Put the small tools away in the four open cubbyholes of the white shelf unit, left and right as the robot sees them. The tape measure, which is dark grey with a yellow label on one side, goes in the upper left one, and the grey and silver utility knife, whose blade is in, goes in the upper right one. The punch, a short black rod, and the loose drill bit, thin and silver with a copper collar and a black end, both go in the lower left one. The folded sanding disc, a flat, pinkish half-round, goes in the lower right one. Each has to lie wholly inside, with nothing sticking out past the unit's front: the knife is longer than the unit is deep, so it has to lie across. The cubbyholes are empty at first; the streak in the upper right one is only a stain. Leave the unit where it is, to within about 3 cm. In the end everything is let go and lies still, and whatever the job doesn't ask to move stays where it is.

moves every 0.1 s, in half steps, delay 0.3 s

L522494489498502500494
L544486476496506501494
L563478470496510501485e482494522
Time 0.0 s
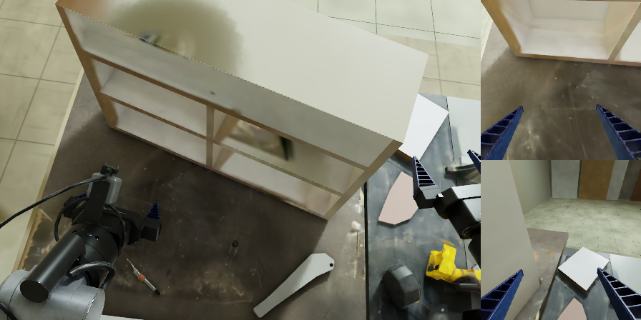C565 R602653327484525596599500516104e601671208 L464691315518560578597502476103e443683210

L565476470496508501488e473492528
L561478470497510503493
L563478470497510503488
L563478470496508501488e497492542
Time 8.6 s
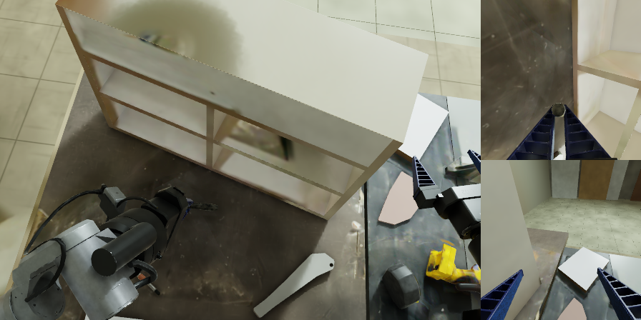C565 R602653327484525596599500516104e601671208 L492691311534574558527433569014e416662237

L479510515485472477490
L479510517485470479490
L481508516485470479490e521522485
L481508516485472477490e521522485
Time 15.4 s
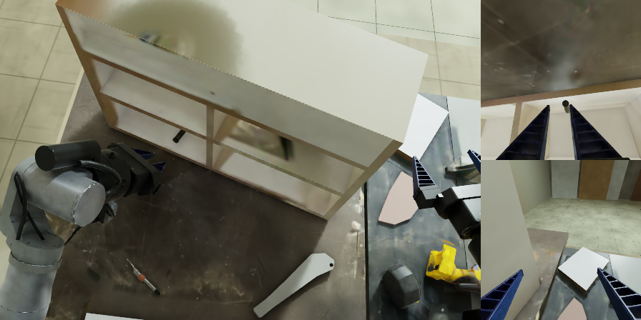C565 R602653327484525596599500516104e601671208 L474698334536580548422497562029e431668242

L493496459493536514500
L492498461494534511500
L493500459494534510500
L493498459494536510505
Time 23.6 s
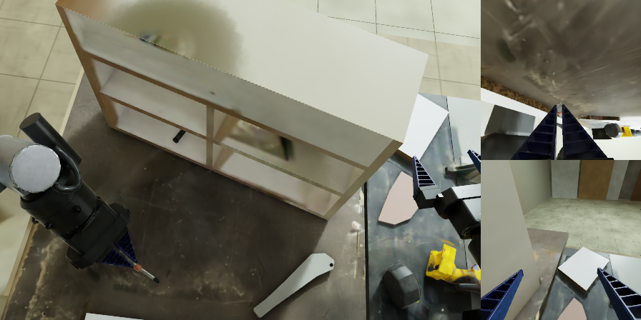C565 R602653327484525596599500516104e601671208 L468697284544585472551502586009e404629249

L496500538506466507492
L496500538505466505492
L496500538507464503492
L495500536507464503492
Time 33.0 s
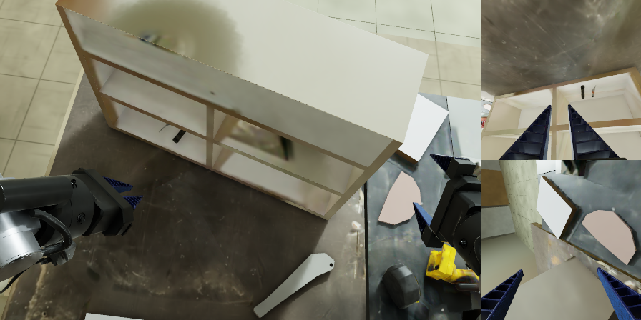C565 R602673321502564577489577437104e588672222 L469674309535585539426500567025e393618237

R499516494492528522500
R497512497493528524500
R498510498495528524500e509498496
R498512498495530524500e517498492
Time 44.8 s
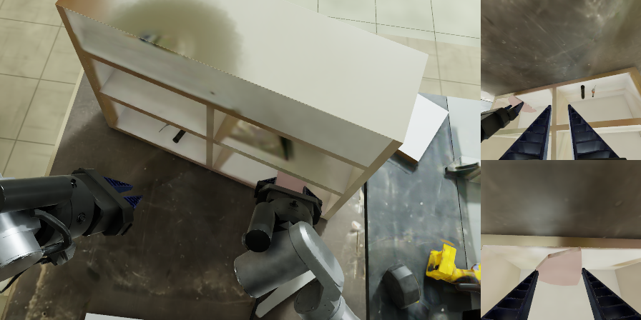C565 R543698328522575563405501532062e569670234 L469674309535585539426500567025e393618237

R508502519e485502499
R508500519504504499490e487502499
R509504514
R511504514502504500490
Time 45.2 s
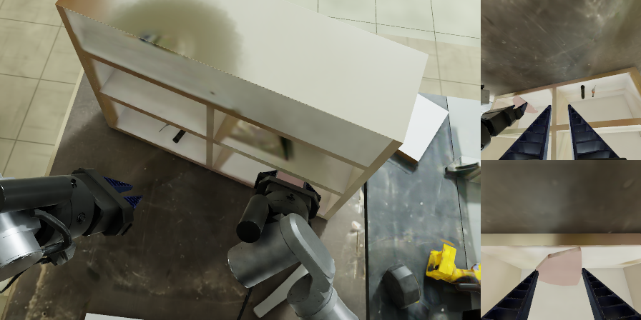C565 R544699331525573564406501535062e566669235 L469674309535585539426500567025e393618237

R510500516504504501490
R509500512
R506498507
R505498503
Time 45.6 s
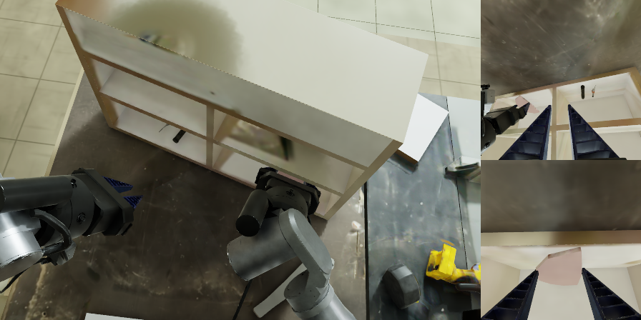C565 R545700334526572564407500538062e565669235 L469674309535585539426500567025e393618237

R505498503
R505498503
R505498503
R504498501
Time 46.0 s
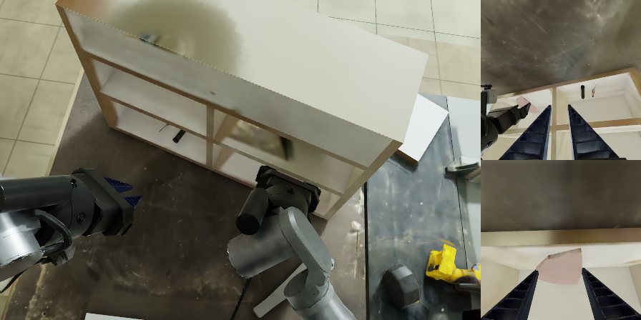C565 R545700335526572564408499538062e564669235 L469674309535585539426500567025e393618237

R504498501
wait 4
R500500500500500500518
R500500500500500500518
R500500500500500500515
hold
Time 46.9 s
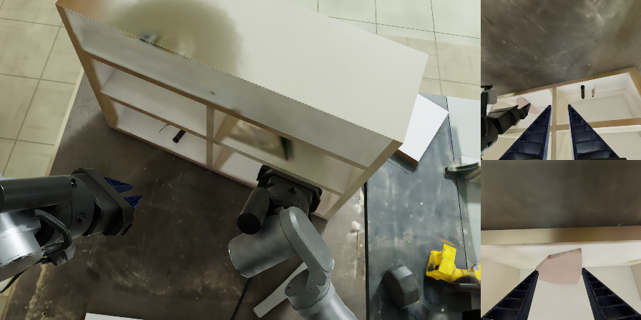C565 R546700335526572564408499538063e565669235 L469674309535585539426500567025e393618237

hold
hold
hold
hold
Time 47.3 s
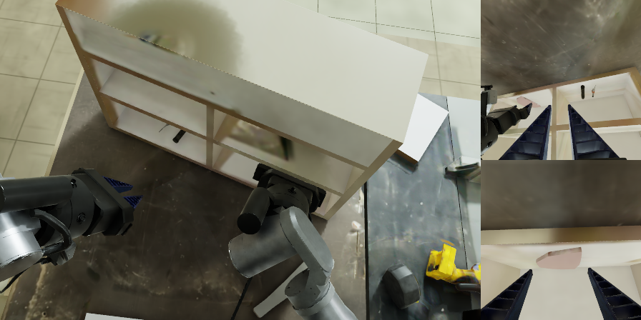C565 R546700335526572564408499538078e566669235 L469674309535585539426500567025e393618237

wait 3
R492494483498490500500
R485490467494482499500
R478486447494472499500
R470482439494466501500
R482488457497478503500
R483486459498476502500 L520506488500504500500
R479484443498468500500 L540512475
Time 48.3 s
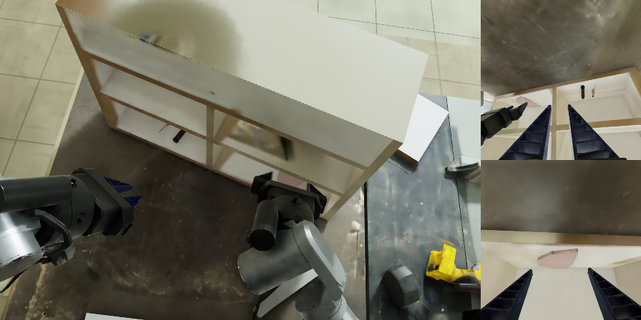C565 R542698325514575565402501520078e571671231 L469674309535585539426500567025e393619237

R486486456500478500500 L534510478
R498482462500482500500e548494487 L538512475498506500508
R506478452498476500500e561492481 L551516471498508502508
R514474450500476500500 L559520463498510502505
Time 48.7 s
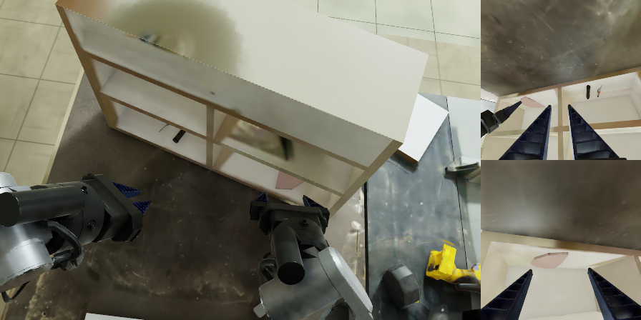C565 R539694317502575566400500504078e579673225 L475675306536585539427500568025e395621239

R530472459500484500500 L558516465500508500507
R550470465500492500500 L557518463498508500506
R559466469500494500500 L559518463498508502500
R535480480 L536510478e525530519
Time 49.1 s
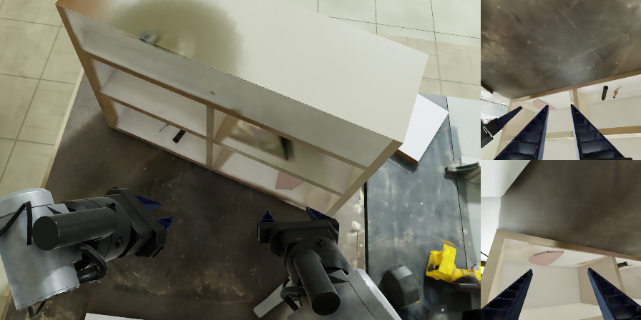C565 R541690307492576564401500488078e589672221 L485678300537585537430500572035e399626244

R541480491 L536510476500506500506e524532517
R553476489 L545514474500506500506
R570470491502500500500 L556518463498508500500
R546480494e545476480 L536512476
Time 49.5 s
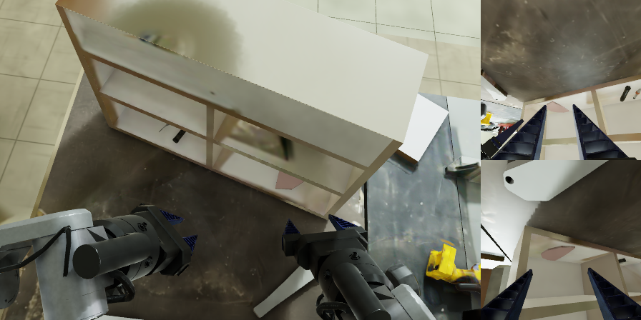C565 R550685303490576564401499485078e598669216 L494681295538586535433499574040e405633249

R549480498502500502500e546472478 L536512476498504502506
R557474498504498501500 L547516471498506502506
R572470501504498499500 L558516465498508500500
R547482500 L536512478
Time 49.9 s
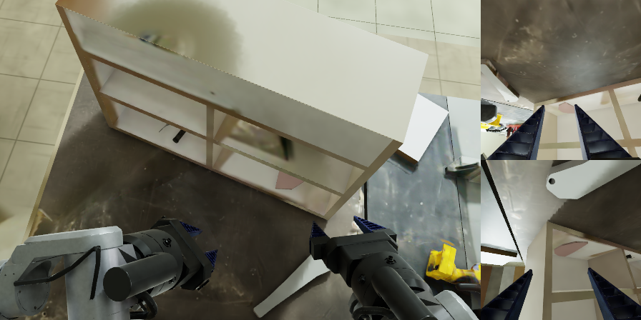C565 R561680301488575565401499484078e606665212 L503684289538586533435499576046e412638253

R550482504504500501500 L536512478500506500506e537528510
R556478504505498503500 L545516472500506502506e548534512
R575472504506500501500 L556520463498506502500
R550482504 L536512478
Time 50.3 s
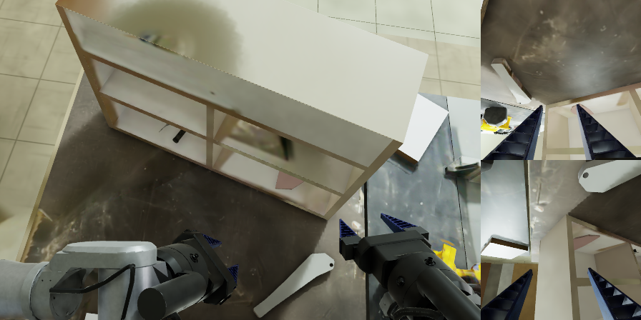C565 R571675301487573567402499481078e613661206 L513686284540586531439499579051e420643257

R550482505502500502500 L534512478498506500506
R557476506505496503500 L545516474498506500506
R573472509506498501500e508494478 L554520466498506502500
R550484505e502500489 L534514476
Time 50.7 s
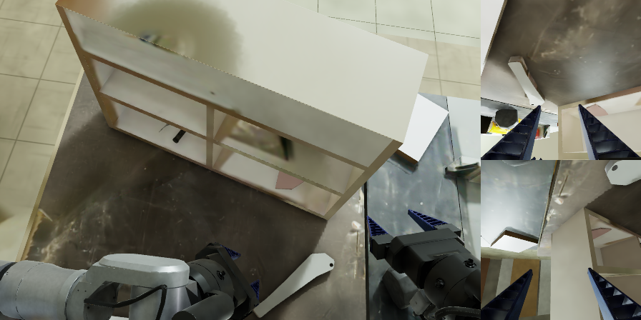C565 R582670302485571569402499479078e616658200 L522689279540587529442500581056e430647260

R549482508505500503500 L527510482500504500500
R553478507507498503500 L528510486500504500500
R561478509507500503500 L531512481
R549482508 L524510487500502502500e528516496
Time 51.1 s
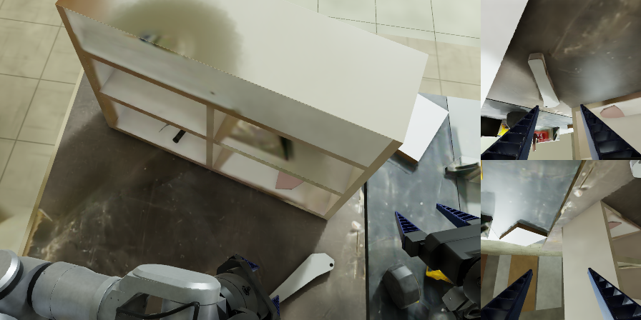C565 R593665304483568571403500477078e618657198 L530691274541587527444500583059e438650261

R529492504 L512506491
R523492503502500502500 L503504497
R521490504504498501500
R525490503
